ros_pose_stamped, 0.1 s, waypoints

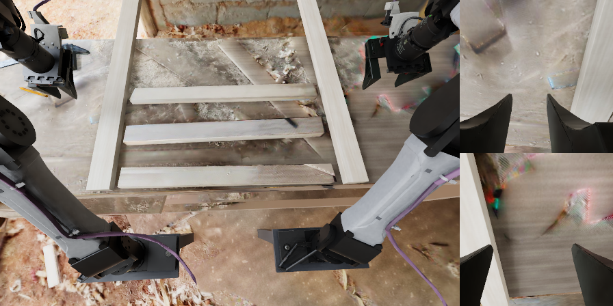R 416 -441 100, 23 -8 -97, 2 -100 9, 86. L 417 430 82, 20 9 -97, 0 -100 -9, 38. Camera 59 5 566, 33 -3 -94, -4 -100 2
right_pose: {position: {x: 0.4157, y: -0.4412, z: 0.1003}, orientation: {x: 0.992, y: 0.014, z: 0.114, w: 0.044}}
right_gripper: {position: 0.0860}
left_pose: {position: {x: 0.4165, y: 0.4298, z: 0.0823}, orientation: {x: -0.994, y: 0.005, z: -0.103, w: 0.046}}
left_gripper: {position: 0.0380}

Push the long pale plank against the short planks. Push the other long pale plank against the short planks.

right_pose: {position: {x: 0.4150, y: -0.4426, z: 0.0840}, orientation: {x: 0.994, y: 0.019, z: 0.102, w: 0.042}}
right_gripper: {position: 0.0867}
left_pose: {position: {x: 0.4163, y: 0.4297, z: 0.0819}, orientation: {x: -0.994, y: 0.005, z: -0.101, w: 0.044}}
left_gripper: {position: 0.0385}
